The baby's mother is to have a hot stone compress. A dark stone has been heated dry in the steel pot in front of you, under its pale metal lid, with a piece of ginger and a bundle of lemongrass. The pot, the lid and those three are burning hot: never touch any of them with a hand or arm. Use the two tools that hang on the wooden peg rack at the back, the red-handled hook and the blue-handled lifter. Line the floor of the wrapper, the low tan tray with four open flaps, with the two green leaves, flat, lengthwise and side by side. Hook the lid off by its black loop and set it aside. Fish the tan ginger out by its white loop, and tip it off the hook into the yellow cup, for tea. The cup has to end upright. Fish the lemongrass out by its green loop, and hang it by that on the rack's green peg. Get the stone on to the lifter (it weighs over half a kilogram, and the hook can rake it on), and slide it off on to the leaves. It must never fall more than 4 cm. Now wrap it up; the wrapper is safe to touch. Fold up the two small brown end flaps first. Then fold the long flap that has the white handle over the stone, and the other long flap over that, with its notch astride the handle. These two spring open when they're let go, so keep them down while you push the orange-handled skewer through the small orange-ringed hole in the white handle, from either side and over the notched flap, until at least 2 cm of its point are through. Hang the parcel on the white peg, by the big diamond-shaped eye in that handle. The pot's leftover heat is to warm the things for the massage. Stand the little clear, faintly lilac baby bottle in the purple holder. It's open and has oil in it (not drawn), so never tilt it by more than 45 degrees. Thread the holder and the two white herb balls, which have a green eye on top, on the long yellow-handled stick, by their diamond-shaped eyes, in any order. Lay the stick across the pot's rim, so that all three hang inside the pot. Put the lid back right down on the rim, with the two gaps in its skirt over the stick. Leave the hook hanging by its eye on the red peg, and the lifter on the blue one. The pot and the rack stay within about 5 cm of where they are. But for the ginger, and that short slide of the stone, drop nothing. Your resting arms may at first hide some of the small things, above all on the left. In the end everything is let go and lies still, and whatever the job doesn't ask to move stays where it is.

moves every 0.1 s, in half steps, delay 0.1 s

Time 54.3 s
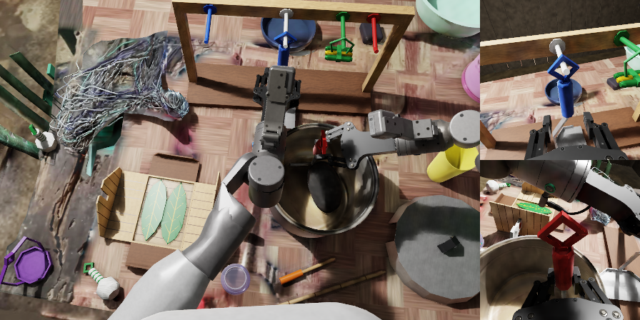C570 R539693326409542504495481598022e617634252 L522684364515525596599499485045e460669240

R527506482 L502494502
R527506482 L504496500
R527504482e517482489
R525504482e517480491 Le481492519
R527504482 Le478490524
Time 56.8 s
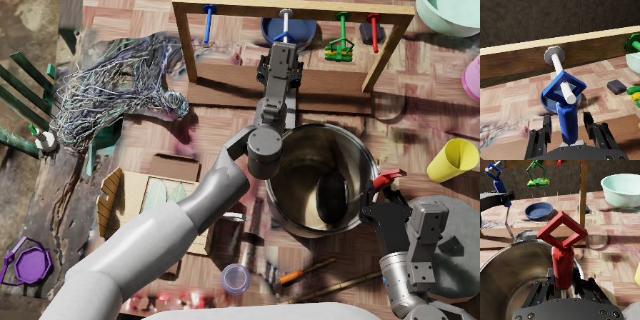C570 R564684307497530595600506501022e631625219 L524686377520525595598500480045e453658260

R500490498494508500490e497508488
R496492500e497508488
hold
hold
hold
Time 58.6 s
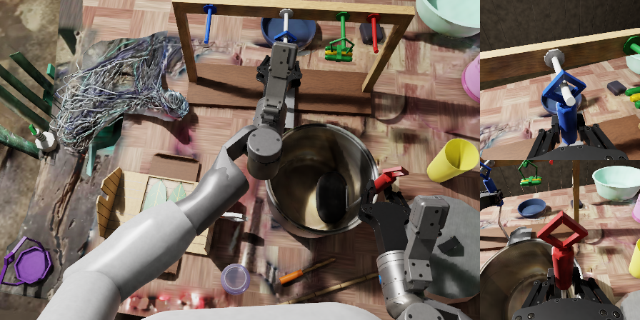C570 R563682306502534594600507495022e630627218 L524684376519524595598501480023e451658260

L498492444500506504490
L500490444503510510490e451506486
L486454443507522520490e417492494
L478422441510532529490
L468384448510528521490
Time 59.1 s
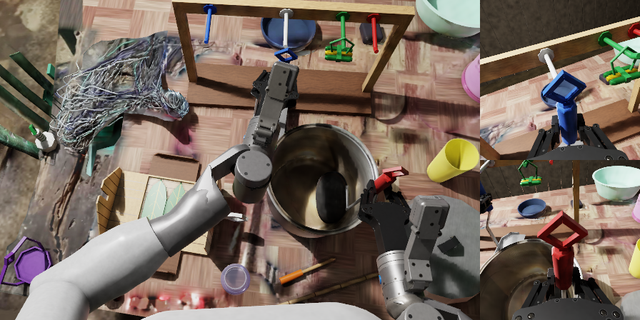C570 R563682306502534594600507495022e630627218 L521678362527524593594512469023e439659256

L472368450503524512490
L490364443498516500490
L505366433495510490490
L541410409490504477490e538538473
L560450395490496469490e575564452
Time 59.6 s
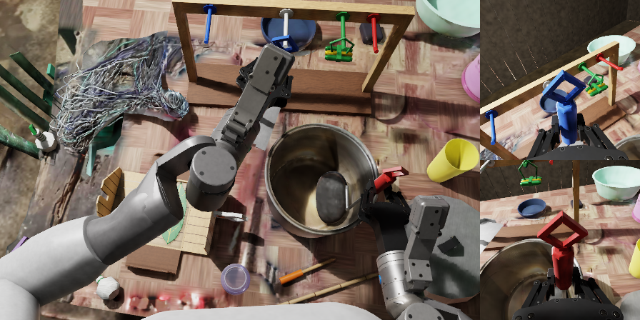C570 R563682306502534594600507495022e630627218 L518648347540527588588514455023e425655255

L582524388484494469490
L579562398486492475490
L557600426495498492490
L531616456503502508490
L507614481503496512490
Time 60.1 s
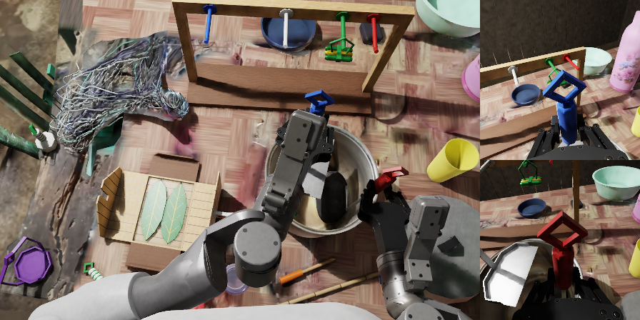C570 R563682306502534594600507495022e630627218 L533657325540524589591496460023e437667243

L501598490500492506490
L500572496498492502490
L502552496498494502490e514512475
L502522498e511508481
L502510498
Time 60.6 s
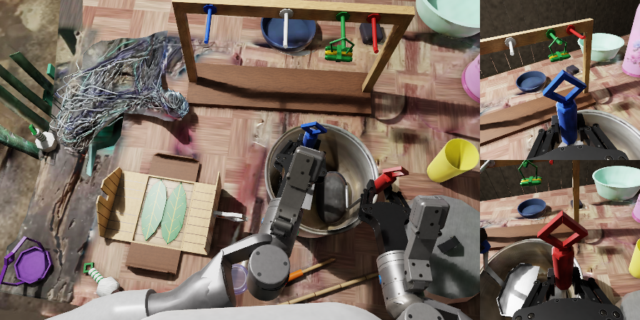C570 R563682306502534594600507495022e630627218 L533676324534525591594501465023e437668237

hold
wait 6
R507504508500502496490 L496520494
R511508513500506494490 L489540491500502498490
R513510517500510494490 L489556489
R511512517500510494490 L491556493
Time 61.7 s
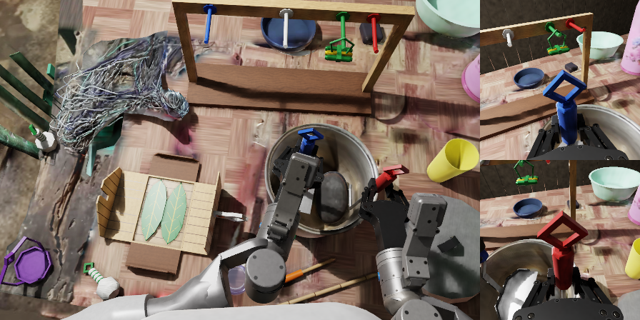C570 R565684308507535594600503491022e629630217 L532682323534524591594499465023e436669235

R507514512500506496490 L498552494
R507516508e489520483 L498550498
R504518504e488518479 L500540498
R504522498 L502530498
R504520498500502500490 L504514496
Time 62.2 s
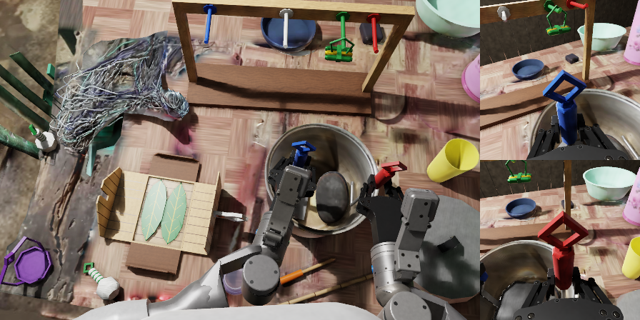C570 R565686310509534594599502489022e626635215 L532692323534524591594500465023e435669233

R504520500 L502504498
R504522500498504500490
R502522500e487520481
R496516498500504506490e480526475
R490516495501508512490
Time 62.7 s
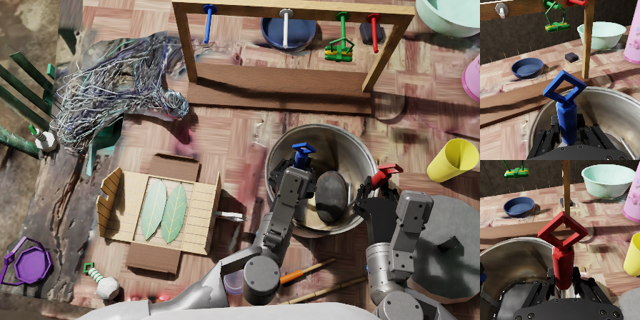C570 R565690310511534593599504487022e624638213 L532693322534525591594500465023e435669233

R484510495501508514490
R480506497501506516490
R482508499501504516490
R482508497503504516490e480520477
R484508497503502516490e482516475
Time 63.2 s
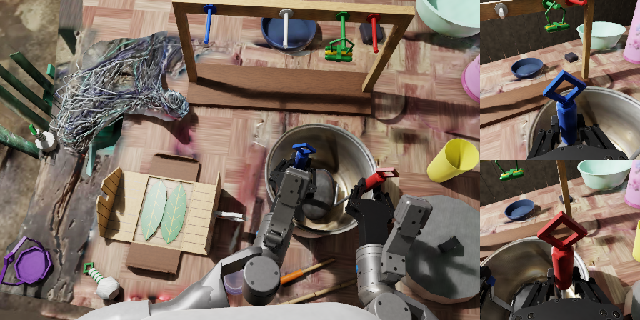C570 R562692310513534593597516481022e620644210 L532693322535525591593500464023e435669233

R488510497501502518490
R490510501503502518490
R486508501503500518490
R488508499503500516490
R488508499503500516490
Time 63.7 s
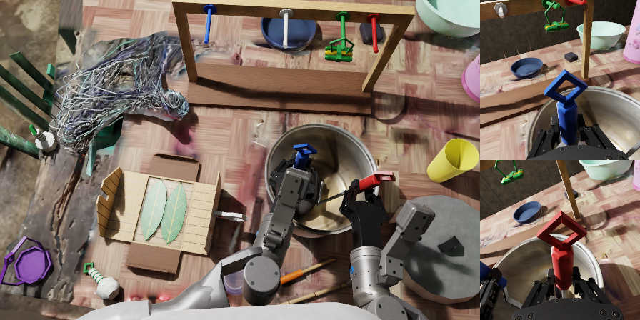C570 R559694309509532594592532480022e617646207 L532693322535525591593500464023e435669233

R488508499503500516490
R490506499503500514490
R494504498501500508490
R496504500
R494500500
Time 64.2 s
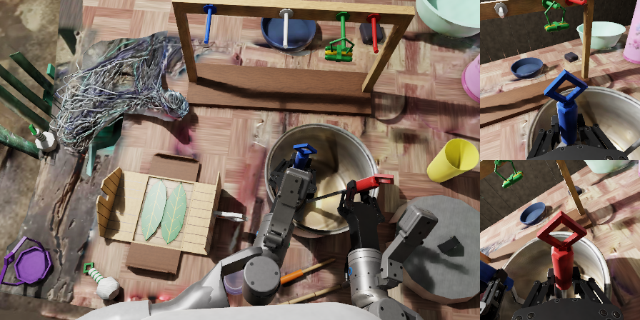C570 R558695309507532595589540480022e617646206 L532693322534525591593500464023e435669233

R494500500
R494500500
R494500500
R494500500
R494500498
R494498500
R496498500
R496498498
R496498498
R496498500
R518486499500492498490 L494492500498500494490
R542472497500484496490 L486484503497500486490
R553432508501476486490 L490468503499502488490
R545402519500468478490 L492456505499504492490
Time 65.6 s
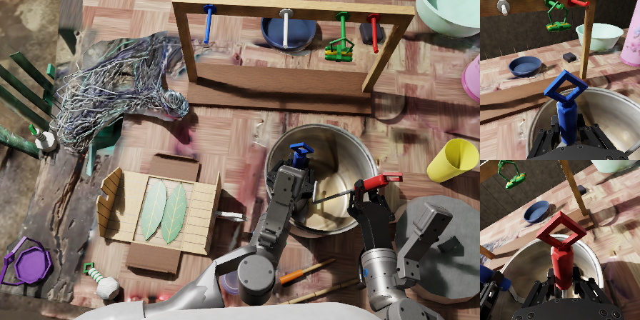C570 R562691309500532595591539487022e623637208 L531692322536525590593495464023e433669233

R522388524519466491490 L500428506502506494490
R508396523534468503490 L504406506504508496490
R502408532543476507490 L510388505506508494490
R498404548551484508490 L514382505506506494490
R494428589540500493490 L513378507503504492490e523504512
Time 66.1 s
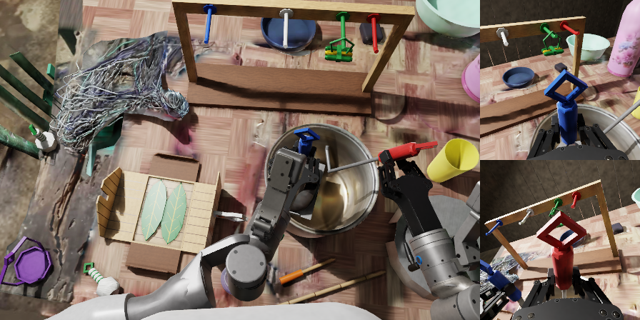C570 R564662317473502596590537524022e633618217 L533672321544525586590491457023e431667236

R495452623528514476490 L511374511503502490490e535506513
R497508625510520471490 L499376518499502490490
R500568610492520469490 L490380527497502492490
R499606592472510470490 L463388545498502494490
R500612582460502475490e461548547 L444406554496504496490
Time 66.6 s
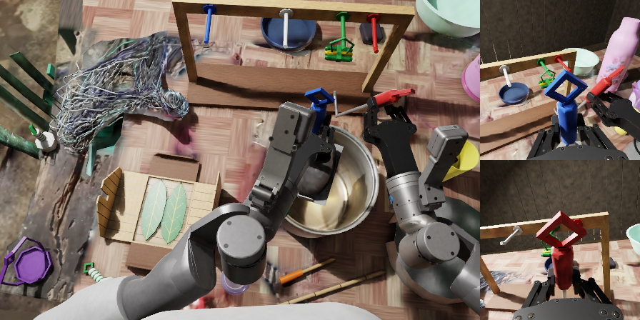C570 R562669342483505598598513516022e624638221 L533648325548526584588485454023e435667241

R506578578462498477490e474528550 L416438558498504500490
R510548577466494480490 L402462559502504500490
R511514565485502489490 L391492550502504502490
R512504549498514496490 L389504540504504502490
R502506524500510500490 L388516526e410474446
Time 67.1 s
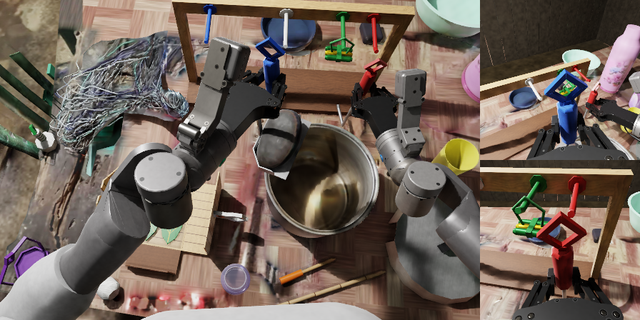C570 R563686359486533593599502514022e617645232 L513640336554528579584484448023e422661243

R503500510 L389526516506500500490e415472432
R508500503 L394534504506500496490
R506500502 L392538498506498498490
R506500502 L393544488506498498490
R506500502 L394544480506496498490
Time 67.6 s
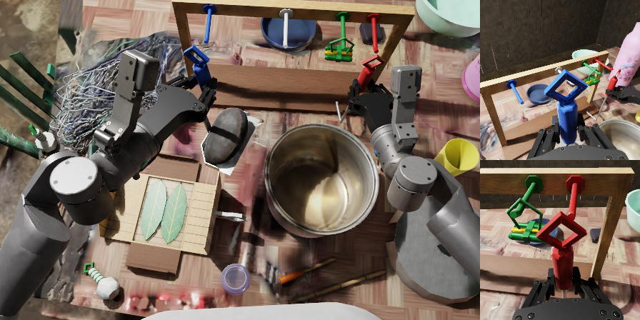C570 R562686361488534593599502512022e615647234 L484648337557522579582484445023e400650223

R506500502 L400550471504494500490
R506500500 L405552465504494500490
R504500500 L411554456502494500490e474448418
R504500500 L414558452502492502490e484454421
R504500500 L420560450500490504490
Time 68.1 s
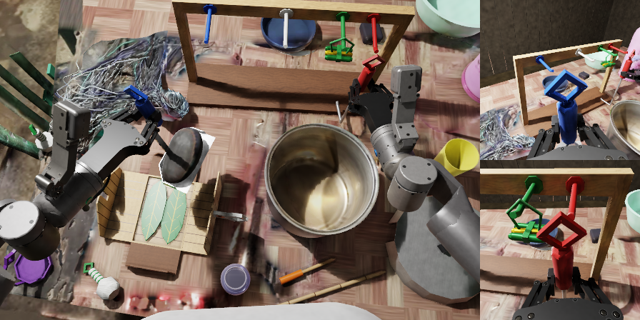C570 R562686361488533594599502512022e615647234 L463660329554518582584485448023e390638204

R504500500 L424564447498490506490
R504500500 L432566449497490508490
L438564452497490510490
L459556461499488508490
L476552470500486506490
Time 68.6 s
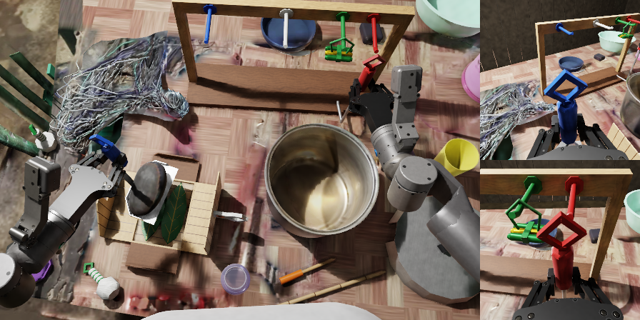C570 R563686361489533594599502511022e615647234 L446677316544524587590492457023e390629190

L491538481500488504490
L497526488500490502490
L500508496e513514489
Le510510493
L498492504
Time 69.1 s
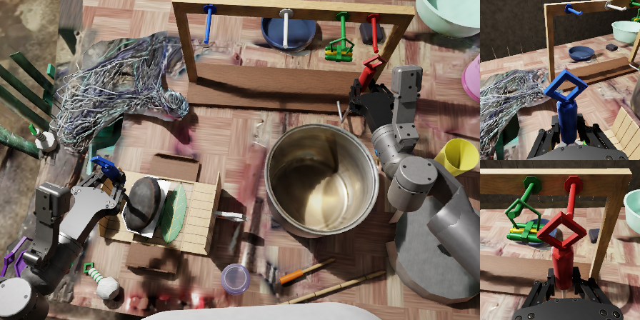C570 R563686361489533594599502511022e615647234 L445685312538525589593493463023e393632185

L498490506
L498492506
L498492504
L498492504
L498492504
L498492504
L498492504
L498492504
L500494502
L500494502
L500496502
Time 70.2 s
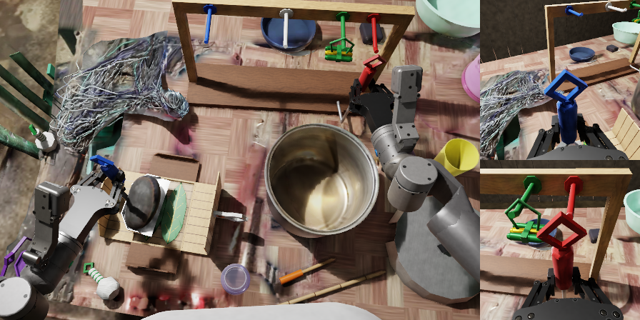C570 R563686361489533594599502511022e615647234 L445684312537525589593494463023e393632185

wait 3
L514510493505498508490
L525524486507496516490
L537526485505498518490
L545516487505500520490
L545508489506500522490
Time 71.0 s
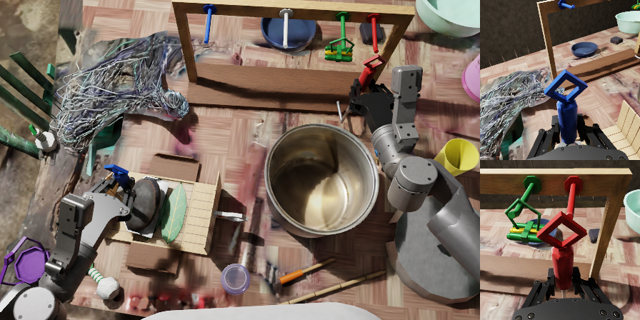C570 R563686361489533594599502511022e615647234 L450688310533525591593507464023e396636184

L543508489504500522490
L539506491503500518490
L536502493505500516490
L534502494505500516490
L533502492505498516490
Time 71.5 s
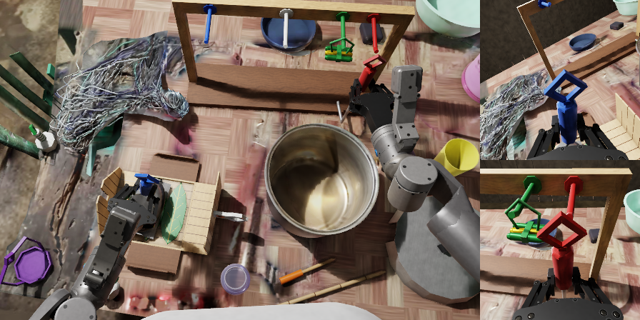C570 R563686361489533594599502511022e615647234 L459690308529526592590526465023e399641184

L531502492503498516490
L530502494503500516490
L508500497503500512490
L486500501503500508490
L474502500501500508490
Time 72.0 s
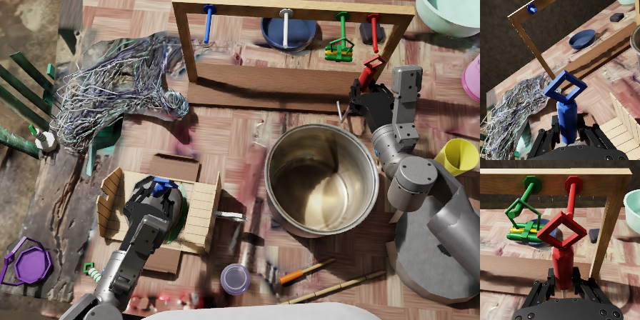C570 R563686361489533594599502511022e615647234 L465689307525526593586538466023e402645185

L472502498501498508490
L482486501
L492474503498500504490
L497462520496506500490
L499458536496508496490
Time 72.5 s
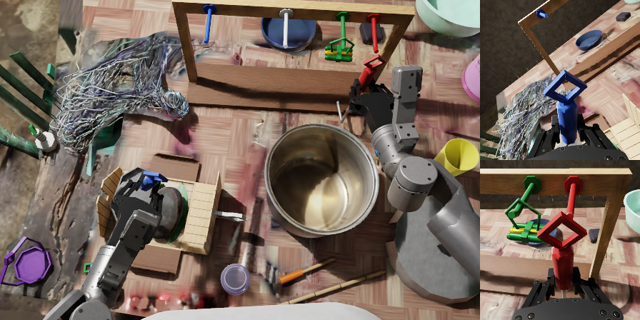C570 R563686361489533594599502511022e615647234 L461684309525526593585540466023e399642186

L495458540500506498490
L496468532498504498490
L495490516
L494500506
L496510498
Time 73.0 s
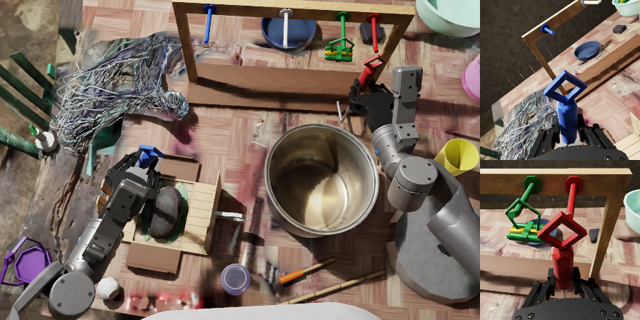C570 R563686361489533594599502511022e615647234 L461675316530525592585537462023e397641190

L496512498
L496512498
L496512496
L496512496
L496512496
L496512496
L496512496
L498510498
L498508498
L500504498
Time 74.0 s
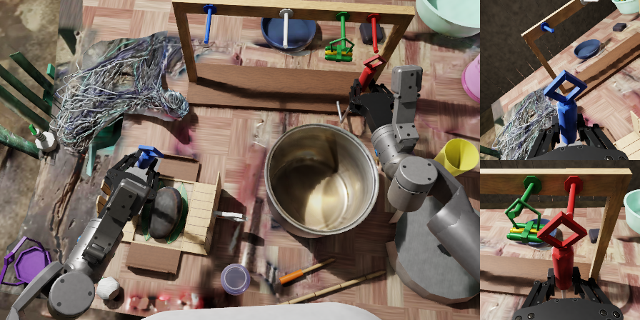C570 R563686361489533594599502511022e615647234 L461676316530526592585538462023e397643191

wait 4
R503500510 L504498524508500495490
R507502520 L506492550515500491490
R506502526 L522488587517496483490
R504500528500500498490 L540486611516494477490
R500500532 L567492617506490471490
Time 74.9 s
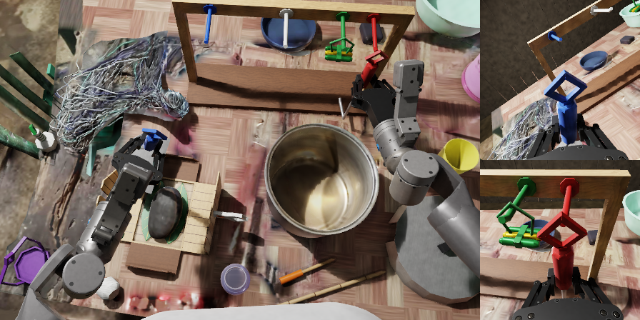C570 R564687365489534594599501511022e614648236 L464675328530516594588533466023e404651197

R501500536 L581504614496488468490
R499504536 L590512608486490469490
R501506536 L584520606480492471490
R498510524 L561516596480490475490
R499514512 L538516585481488481490
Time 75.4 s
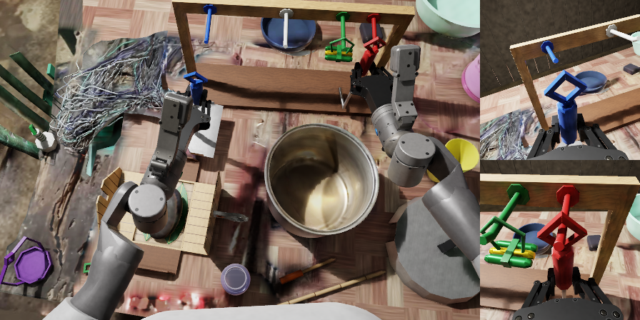C570 R565688373489534594599500511022e611649241 L483680354525520595596506473023e428669220

R496510504 L517512563489488489490
R498502502 L506504548500488496490
L500502524502492500490
L503498508
L502496504
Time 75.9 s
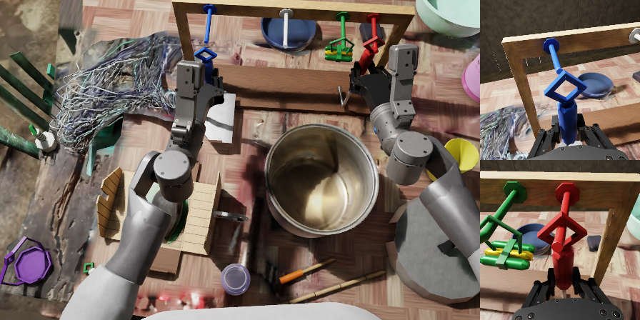C570 R565689374489533594599500511022e610650242 L486683366518524595598498482023e440671231

L502496504
L502494502
L502494502
L502494502
L502496502
L502496502
L502496502
L502496502
L502496502
L502496502
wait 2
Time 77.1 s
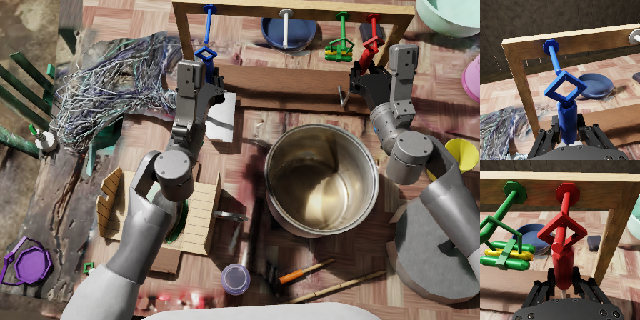C570 R565689374489533594599501511022e609650242 L486683366518524595598498482023e440671231

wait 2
L499498510
L497498518
L500496524500500502490
L500498526
L500500530
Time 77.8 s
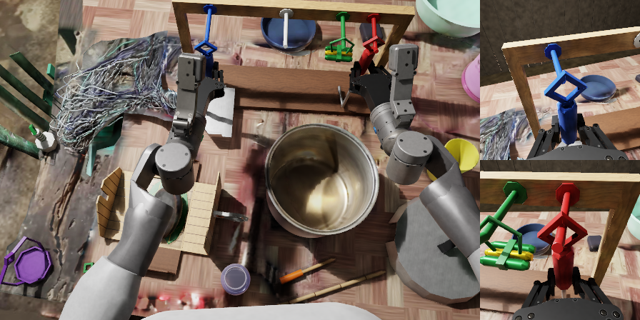C570 R565689374489533594599501511022e609650242 L486682370517524595598499482023e441670234

L502504532
L502504532
L502506532e496488532
L502510522e492490523
L497514510
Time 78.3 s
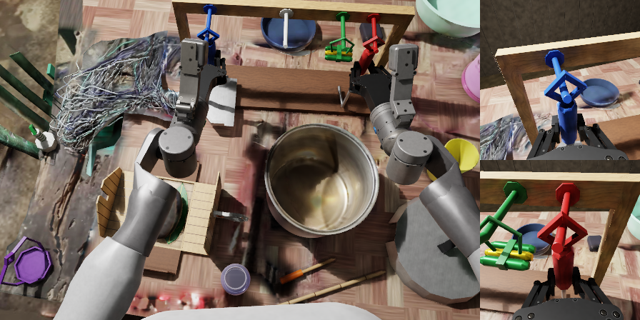C570 R565689374489533594599501511022e609650242 L487684378518524595598499482023e442668241

L498512502
L498506500
hold
hold
R500500500500500500524 L498500500500502500540
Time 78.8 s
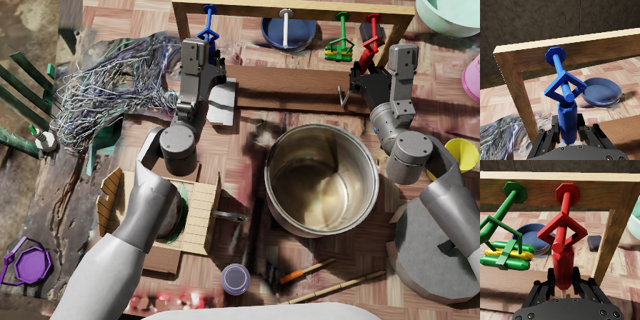C570 R565689374489533594599501511022e609650242 L487685378517524595598499482023e442668242

R500500500500500500524 L500500500500502500540
R500500500500500500520 L498500500500500500540
L500502500500500500523
L500502500500500500509
hold
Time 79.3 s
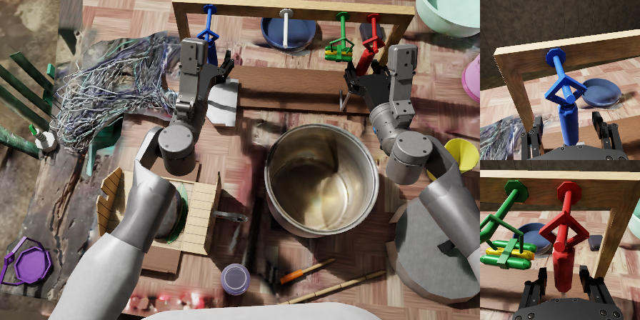C570 R565690374489534593599501511044e609650242 L487685378518524595598499481068e441668242

L500504498
L500504498
L500504498
R504490476 L496496472
R508480449 L490490445
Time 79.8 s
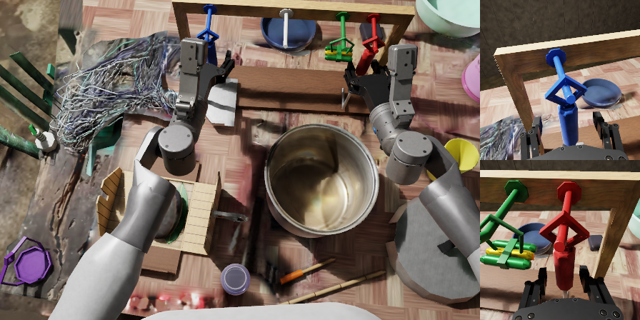C570 R564689372489534593599501512044e611649240 L487684377518523596598499481070e439667241

R494480424494494496500 L488496441489508511500
R475482412487490491500 L488498449477516520500
R431492409483484487500 L496502468470528532500
R395504409481478485500 L501512484465536541500
R377512411483476485500 L493522490467538547500
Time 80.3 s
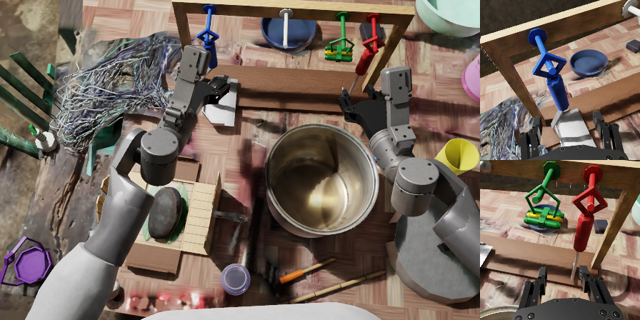C570 R553687351483546587597494522044e617645234 L486687365528549582591514461070e429663242

R377512415487476485500 L487532491471540548500
R376512417489474487500 L475546486472540550500
R378514417489472487500e460538505 L464548481472538552500
R377518415489472487500e454540505 L450550472470538552500
R379522413489472489500 L437552467470540552500
